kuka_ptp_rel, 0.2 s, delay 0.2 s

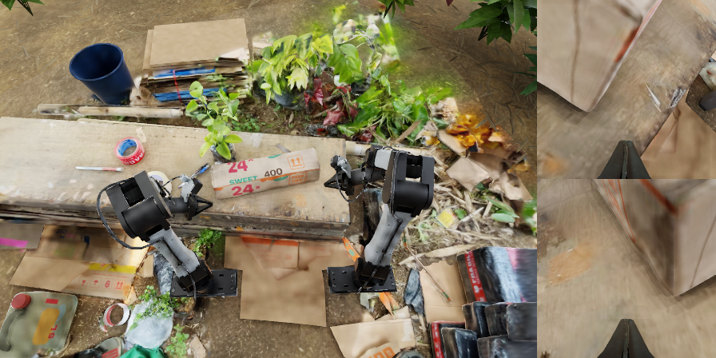R joints -12 118 66 -50 -55 -85, 329 -179 38, 6 83 -56, 93 -24 -26, 0. L joints 32 111 51 -54 55 85, 262 253 37, 24 -81 -53, -73 -51 45, 0. Camera -125 41 951, 47 0 -88, -2 -100 -1

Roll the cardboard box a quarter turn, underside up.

R: PTP_REL {A1 0.03, A2 0.21, A3 0.18, A4 -0.28, A5 -0.15, A6 0.26}
L: PTP_REL {A1 0.15, A2 0.18, A3 0.18, A4 -0.59, A5 0.17, A6 0.02}
